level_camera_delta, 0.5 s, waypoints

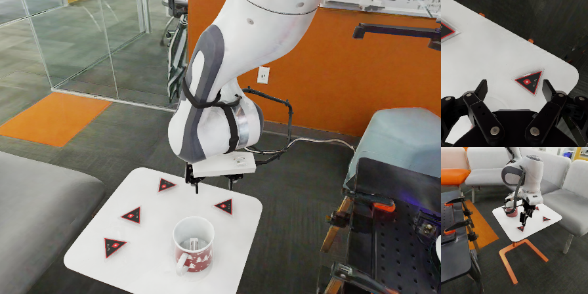R 10 578 549, 1 100 -1, 99 -1 16, 87. Camera 632, 3 61 79, 100 -5 0

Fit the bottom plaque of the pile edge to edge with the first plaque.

R527521486501520502501
